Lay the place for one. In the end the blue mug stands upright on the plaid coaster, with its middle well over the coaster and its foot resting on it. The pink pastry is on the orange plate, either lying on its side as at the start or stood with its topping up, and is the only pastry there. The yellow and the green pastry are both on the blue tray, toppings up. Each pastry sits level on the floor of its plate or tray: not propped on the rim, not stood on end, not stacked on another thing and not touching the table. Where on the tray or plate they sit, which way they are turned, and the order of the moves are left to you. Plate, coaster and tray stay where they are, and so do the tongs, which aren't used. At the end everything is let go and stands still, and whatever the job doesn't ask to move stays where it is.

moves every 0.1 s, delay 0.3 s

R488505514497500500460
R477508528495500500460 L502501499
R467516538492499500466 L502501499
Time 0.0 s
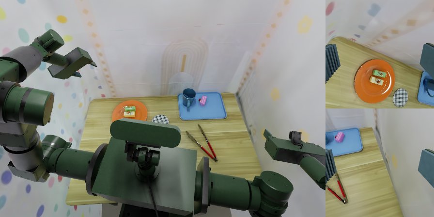C556 R605651325515562577598500481086e605605188 L405650407510581558585462537086e427557294

R461518545490498501485
R460521547488497500493 L502500499
R459520549489496500500
R458521549489495500500
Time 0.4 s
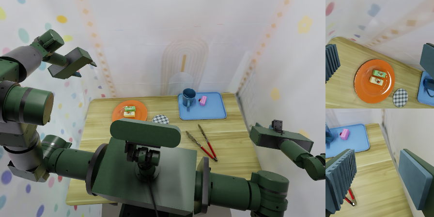C556 R593656337513569571598500482042e597579208 L405650407510581558585462537086e427557294

R458521549490494499500
R458522549490493499500
R459522549490492499500
R459523549490491499500
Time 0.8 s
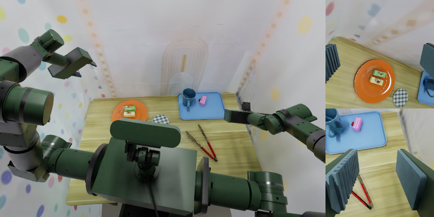C556 R575664357509580560599498489039e585555249 L405650407510581558585462537086e427557294

R459523549490490498500
R459525549490490498500
R460526548490490498500
R461528548490489497500
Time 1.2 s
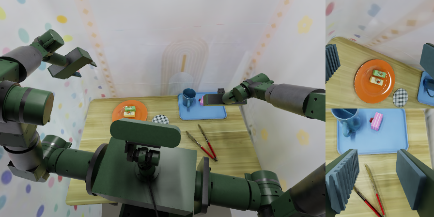C556 R560672375504587550600496500038e580552281 L405650407510581558585462537086e427557294

R462530548491489497500
R463534546492489497500
R465537545492489497500
R476539535495492498500
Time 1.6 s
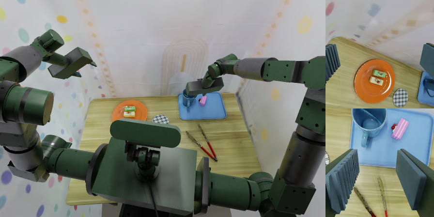C556 R541684398500594535598493518038e574563316 L405650407510581558585462537086e427557294

R485539525497495498500
R493521513499498499500
R497505504
R500498502
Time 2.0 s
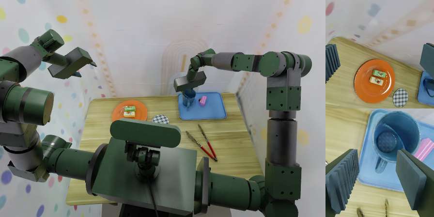C556 R529698413499597525595493531038e569579338 L405650407510581558585462537086e427557294

R500498503
R499498502
R499498502
R500499502
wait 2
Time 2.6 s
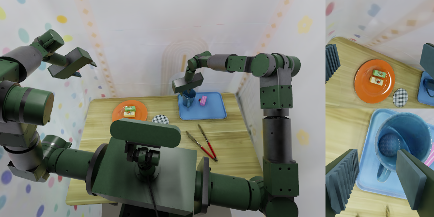C556 R527704415500597524594492533038e567583343 L405650407510581558585462537086e427557294

hold
R499515506
R498531511500499499500
R499534508
R500529506
R500523506
R500521505
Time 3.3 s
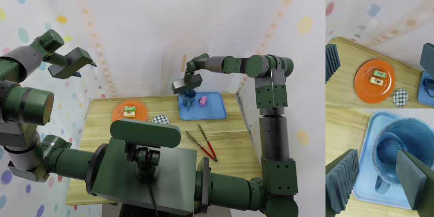C556 R527711419500597525594491533038e565588346 L405650407510581558585462537086e427557294

R500513502500500500462
R500504500500500500462
R500500500500500500478
R500500500500500500494
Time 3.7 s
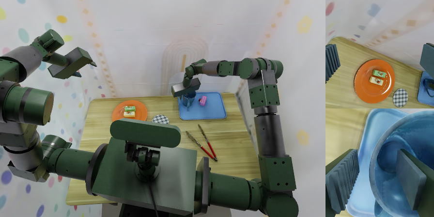C556 R527719421500597525594491533038e564594351 L405650407510581558585462537086e427557294

R500500500500500500494
R500500500500500500494
R500480500
R500460500
R499471501
R500491501
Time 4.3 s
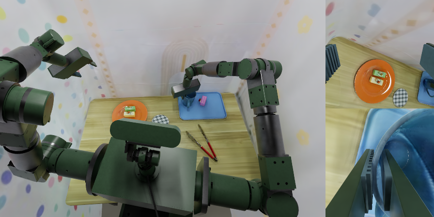C556 R527720420501597524594491533008e564594351 L405650407510581558585462537086e427557294

hold
hold
hold
hold
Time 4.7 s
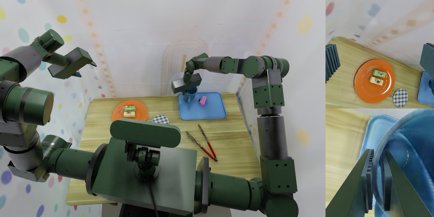C556 R527711421501597525594491533007e565590348 L405650407510581558585462537086e427557294

R485499489
R470498478
R457497468
R451497461500499500494
R447497459500498500494
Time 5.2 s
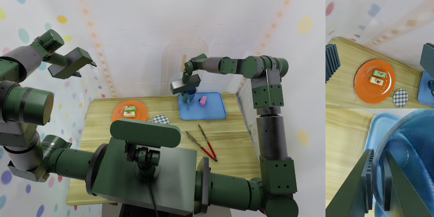C556 R524711418501597524594491533007e562589346 L405650407510581558585462537086e427557294

R448498459500497500494e468494481
R449502459500497500494e469498483
R449506459500497500494
R462517469
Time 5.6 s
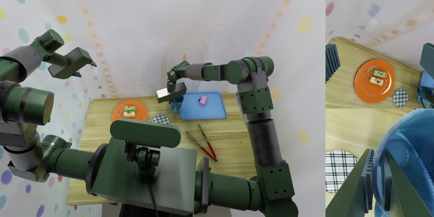C556 R503710401500597524594492534007e547585338 L405650407510581558585462537086e427557294

R475526479500498499494
R488524489e491514508
R496518497e501512513
R499509500
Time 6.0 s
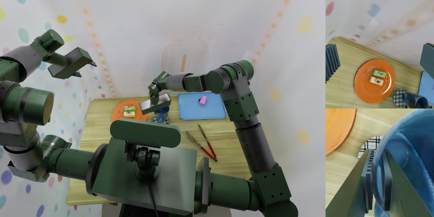C556 R485714387499597524593492537007e535586332 L405650407510581558585462537086e427557294

R500502500
hold
hold
R500500500500500500530
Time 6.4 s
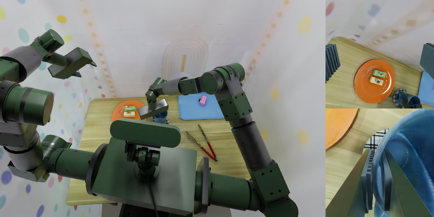C556 R483720385500597524592491538007e533590335 L405650407510581558585462537086e427557294

R500500500500500500530
R500500500500500500518
hold
hold
hold
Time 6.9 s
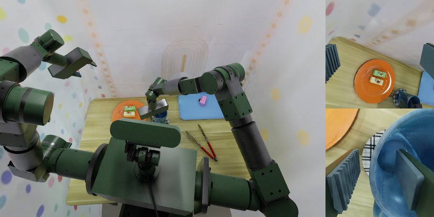C556 R483720385500597524592491538036e533590335 L405650407510581558585462537086e427557294

R501484495 L507514499501503504500
R501467491 L514529498502506508500
R522464506503507502536 L522542495502508510500
R544471520505513504536e535476495 L527548494503509512500e502501512
R557482530506516503520e537482501 L530551493504509512500e502501518
R559492534506516503500 L531550493505509511500
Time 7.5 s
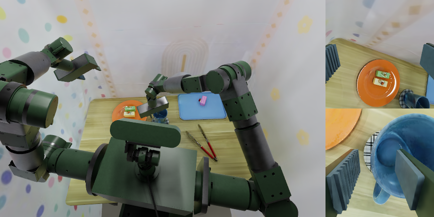C556 R485712384499597525593491536044e537585332 L409658407508580559590468531086e429558296

R560498534507516503500 L531551491504507510500
R560500534507516503500 L532551491504506510500
R559502534508515502500 L532551491505506509500
R560503534508516502500 L532551490505506508500
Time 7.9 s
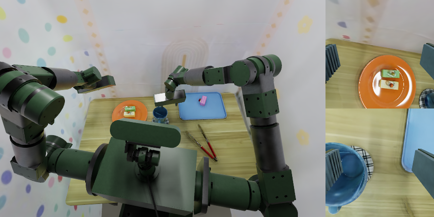C556 R507705396501594533599494513073e549578331 L423679405502577564597483517086e431560305

R560506533508515501500 L530553490504505507500
R560508533508515500500 L529554491504504507500e525542569
R558513532508514500500 L519548493502503504500e510540570
R556518530508513499500 L509542494501501502500
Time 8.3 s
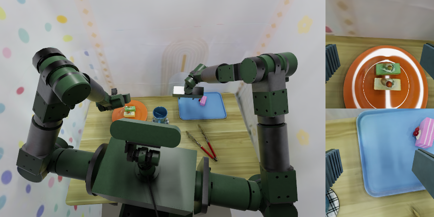C556 R533706411507590543599497489073e554577333 L436700402498571570599494509086e441568325

R541527521506509499500 L503524496
R526534513504506499500 L501508498e485508526
R511522505 Le482501520
R502507501
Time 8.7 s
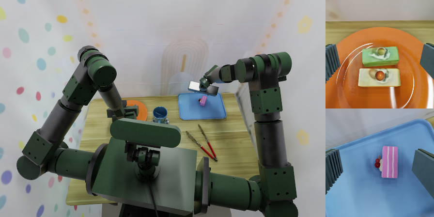C556 R557712425517584552595499469073e553583338 L443718399496569573600500505086e448583348

Re504499501
hold
hold
hold
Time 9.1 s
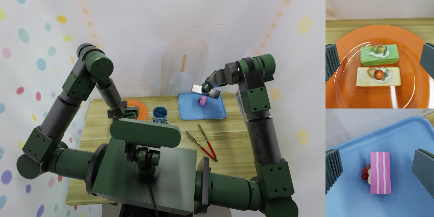C556 R561720427520583553594500465073e549590343 L443719399496568573600500505086e445585354

hold
hold
R499514498499499500500 L500514497
R498528497 L499528494
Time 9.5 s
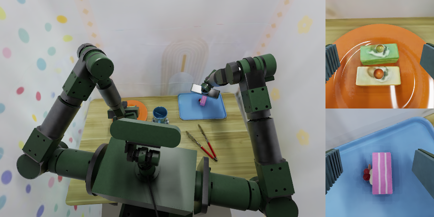C556 R561720427520583553594500465073e550590343 L443719399496568573600500505086e445586354

R499530497 L500531495e498536538
R499526499 L500527498e488534540
R499521500e495516509 L499523499
R500518499e497513507 L499520499
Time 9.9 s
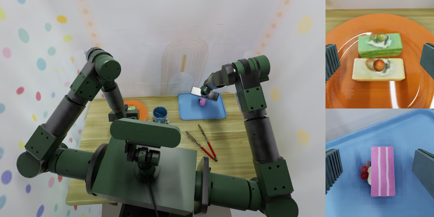C556 R561727427519583552594499466073e548594345 L443726398496568573600500505086e448593359

R500510499499499500460 L500511500499500500471e491515517
R499504499499499500460 L500503499499500500471e488506512
R500500500500500500476 L499500500500500499485
R500500500500500500487 L500501500500500500492
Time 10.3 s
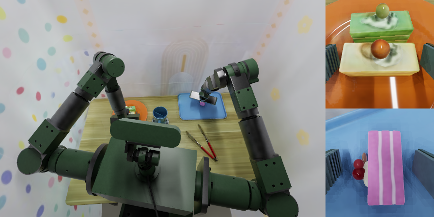C556 R561735426519583552594500466065e545600349 L443734398496569572600501505079e446604370

R500500500500500500487 L500500500500500500492
R500500500500500500487 L500500499500500500492
R500488500 L500488500
R500475500 L500475501
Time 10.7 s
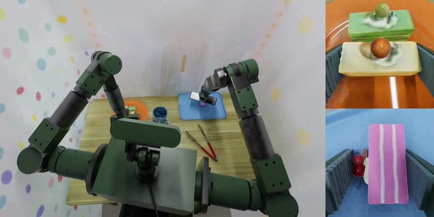C556 R561736426519583552594499466046e546600349 L443734398496569573600500505066e443605372

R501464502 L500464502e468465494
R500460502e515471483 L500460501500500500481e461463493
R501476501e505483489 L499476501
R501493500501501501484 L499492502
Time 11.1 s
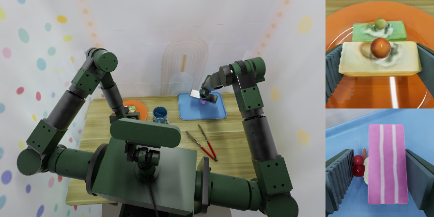C556 R560729427519583552594499466046e549596347 L443728398497569572600500504066e440599370

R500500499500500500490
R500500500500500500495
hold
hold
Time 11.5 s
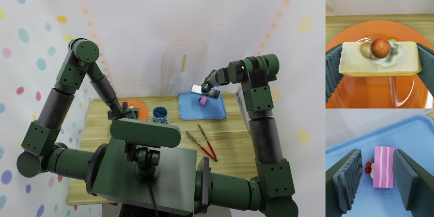C556 R561720427519583552594500466030e552589343 L444720398497569572600500504066e431590368

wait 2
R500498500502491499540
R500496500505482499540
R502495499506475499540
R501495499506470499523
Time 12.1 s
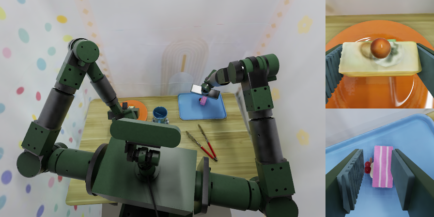C556 R560720427517583553595500469036e552589343 L444720398497569572600500504066e431590368

R502495499504468500508
R502496499503468501500e574496510
R503497500502468501500
R503499500500469501500
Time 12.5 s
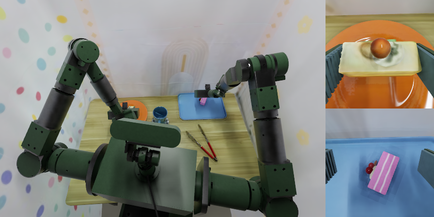C556 R560718427495578562600499509085e560587343 L444720398497569572600500504066e431590368

R504499501499468500500
R502501500498466498500
R503503499497467497500
R504504499497468496500
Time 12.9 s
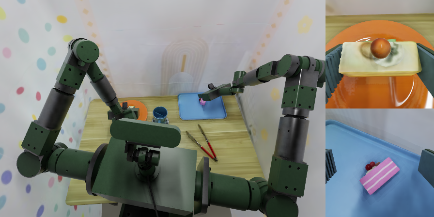C556 R561717427465577554584500553086e588589347 L444720398497569572600500504066e431590368

R503508499498473496500
R502512499498480497500
R500508499499490498500
R500503499
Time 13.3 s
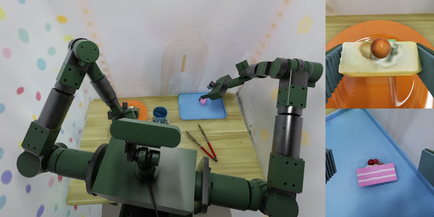C556 R562717428448580531550499587086e588596352 L444720398497569572600500504066e431590368

hold
hold
hold
hold
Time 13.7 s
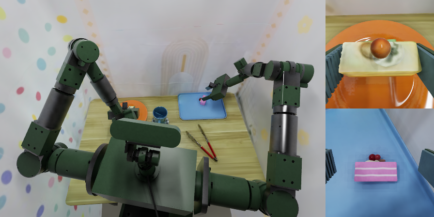C556 R562720427446581523538500592086e587601356 L444720398497569572600500504066e431590368

R500513500499500499500
R500526500498501498500
R500529499
R500524499
R500521500
R500519500
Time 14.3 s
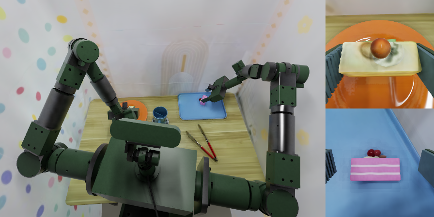C556 R562726427448582522538500592086e587604358 L444720398497569572600500504066e431590368

R500510499500500500468
R500503499500500500468
R500500500500500500483
R500500500500500500491
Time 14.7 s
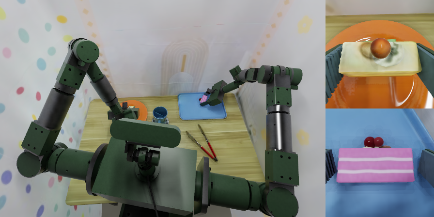C556 R562734427448583521538500592086e587610360 L444720398497569572600500504066e431590368

R500500500500500500491
R500500500500500500491
R500487500
R500475500
R500465501
R500460501
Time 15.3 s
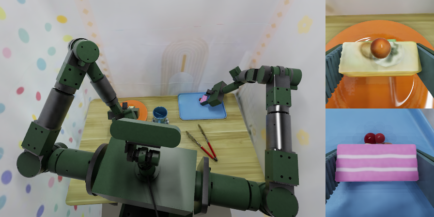C556 R562735426448583521538500592064e587609360 L444720398497569572600500504066e431590368

R500475501
R501494500
hold
hold
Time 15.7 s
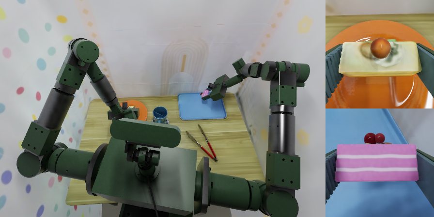C556 R562721427448582522539500592064e585601356 L444720398497569572600500504066e431590368

hold
R501496495500510500490 L515492507500506500490
R503492489500520500490 L529485513500511500490
R504487485501528500490 L544478520501515499490e479482493
R505485482501533500490 L553476523500519499490e477483494
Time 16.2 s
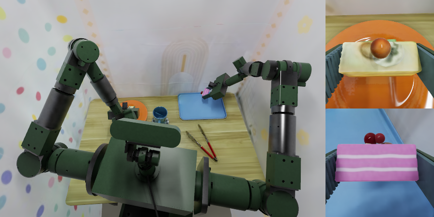C556 R562720426449583523541500591064e585598354 L444719398498570572600501503066e430589367

R504483481500534500490 L557480523500519499490
R504482481500535500490 L559483521501519499490
R504482480500534500490 L561490518501520499490
R504482480500534500490 L561495517500520499490
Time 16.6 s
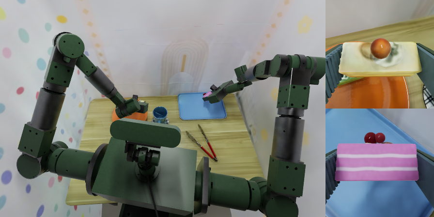C556 R564716419463583542576500565064e581586345 L463712406515570570598501479066e424583364

R503485483500529500490 L560501514500519500490
R503487486501525500490 L562505512500519500490
R501493492500513500490 L562511510500518500490
R500497498e505497497 L561515509500518500490e521527514
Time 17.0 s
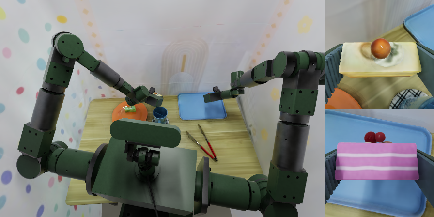C556 R566709411489583555598500520064e573575333 L489707414536569563587500451065e425583364

L561521506500518500490e524531514
L559524506499516499490
L556530504500516500490
L552534503500514500490
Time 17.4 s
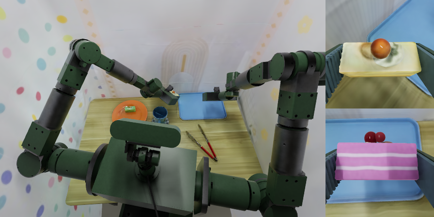C556 R567706408498583556600501503064e568571329 L515712419552569551570500428065e434592368

L537535500499510500490
L523535498500507500490
L509528499
L503520500
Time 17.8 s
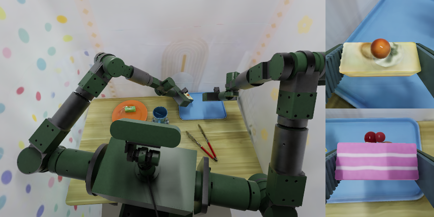C556 R567706408498583556600500503064e568571329 L538724422562569538553500415066e447607371

L501509500
L500502500
hold
hold
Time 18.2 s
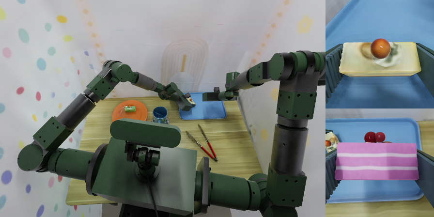C556 R567706408498583556600500503064e568571329 L542735422563569536549500413066e449617375

Re489501499 L500500500500500500518
Re489501499 L500500500500500500518
L500500500500500500510
hold
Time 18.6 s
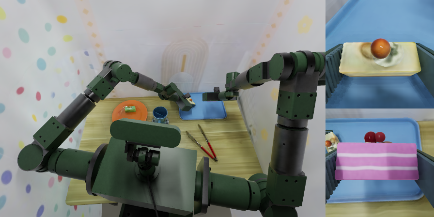C556 R567706408498583556600501503064e568571329 L542735422563569536549501413069e449618375

hold
hold
L490489495
L480479490
